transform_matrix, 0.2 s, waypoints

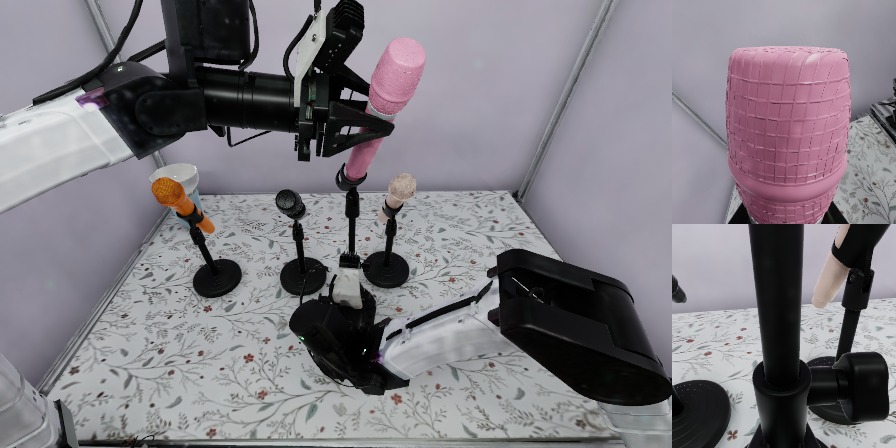R 306 -8 99, 99 -13 -11, -13 -99 0, 16. L 249 -33 454, 7 -99 -14, -88 1 -48, 34. Camera -91 9 579, 77 2 -64, 2 -100 -1
right matrix: 0.110 -0.133 0.985 0.306 -0.012 -0.991 -0.132 -0.008 0.994 0.002 -0.110 0.099; gripper: 0.016
left matrix: -0.473 -0.879 0.070 0.249 -0.156 0.006 -0.988 -0.033 0.867 -0.478 -0.140 0.454; gripper: 0.034

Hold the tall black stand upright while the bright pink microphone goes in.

right matrix: 0.109 -0.133 0.985 0.306 -0.013 -0.991 -0.132 -0.009 0.994 0.002 -0.110 0.099; gripper: 0.000
left matrix: -0.517 -0.852 0.079 0.252 -0.177 0.016 -0.984 -0.031 0.837 -0.523 -0.159 0.439; gripper: 0.000
